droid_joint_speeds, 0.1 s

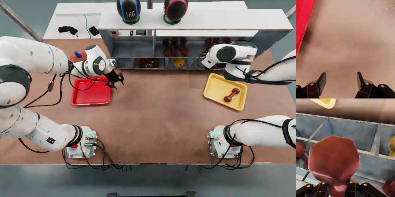R joints 13 -13 3 -145 -74 152 -104, 543 -419 288, 66 -27 -70, 5 95 -32, 27. L joints -28 8 0 -140 -30 140 -36, 375 259 101, -21 -27 -94, 54 -83 12, 63. Camera -46 20 935, 35 1 -94, 0 -100 -1

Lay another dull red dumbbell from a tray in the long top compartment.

[0.00, 0.65, -0.12, 0.61, -0.12, 0.08, 0.02, 1.00, 0.00, 0.00, 0.00, 0.00, 0.00, 0.00, 0.00, 0.29]
